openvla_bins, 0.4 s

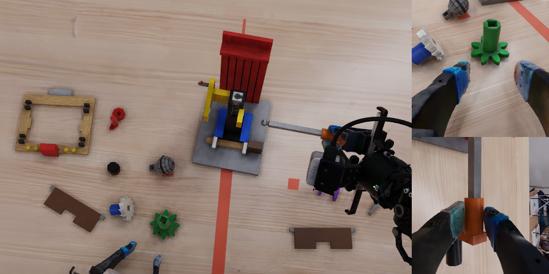R 190 -1 829, -39 -45 81, 14 -89 -43, 16. L -96 183 861, 44 -73 53, 89 43 -16, 39. Camera 909, 0 -33 -94

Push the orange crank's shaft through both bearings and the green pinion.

128 128 128 128 128 128 0 140 110 138 127 126 127 90
